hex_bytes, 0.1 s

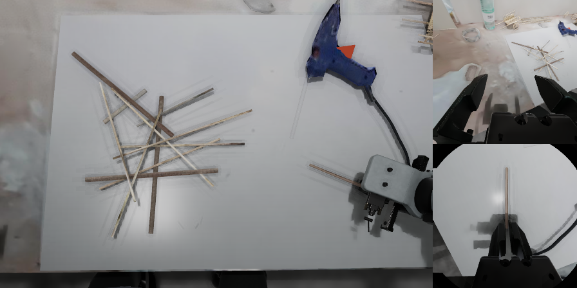R 283 672 35, -40 90 16, 37 -1 93, 5. L -290 532 6, 33 59 73, 93 -8 -36, 82. Camera 688, 8 99 14, 100 -8 0

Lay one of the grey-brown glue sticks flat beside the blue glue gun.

800800800800800800FFF800800800800800800000
